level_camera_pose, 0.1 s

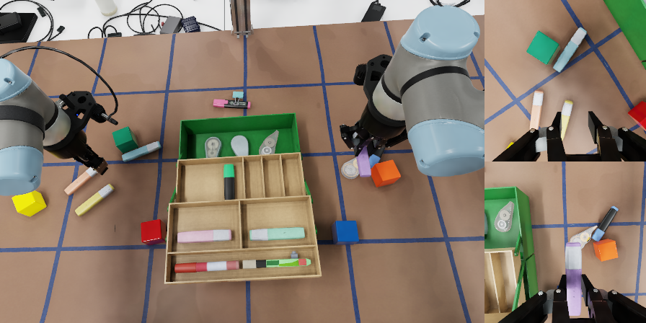R 223 601 292, 0 100 0, 100 0 0, 22. L -386 664 297, 0 100 0, 85 0 -53, 39. Camera 793, -5 91 41, 100 5 0
R556650323500600500600500500022 L404666324500600500585500447039

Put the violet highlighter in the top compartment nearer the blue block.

R540645312500600500589500546000 L382674327500600500575500434039
